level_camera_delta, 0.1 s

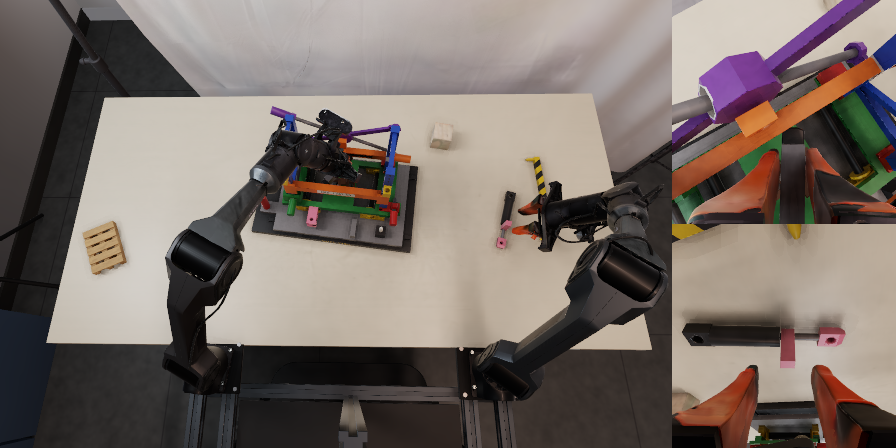R 412 909 322, -47 87 15, -31 0 -95, 41. L -10 832 442, 40 86 32, 76 -13 -63, 16. Camera 980, -3 94 33, 100 3 0

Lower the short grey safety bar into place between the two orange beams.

R500500500500500500499 L517501491510521508484
